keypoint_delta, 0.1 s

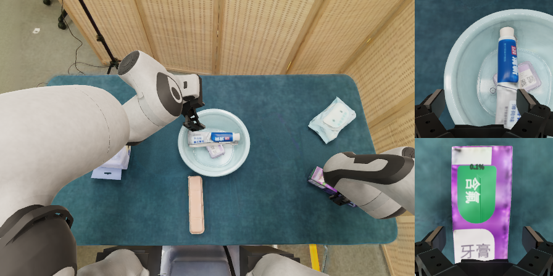R 463 810 130, -2 100 -2, -53 -3 -85, 85. L -20 688 355, 48 88 5, 3 3 -100, 78. Camera 839, 0 93 37, 100 0 0

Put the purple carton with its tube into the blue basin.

R499501501503497500506503508 L469491525487503489489508499
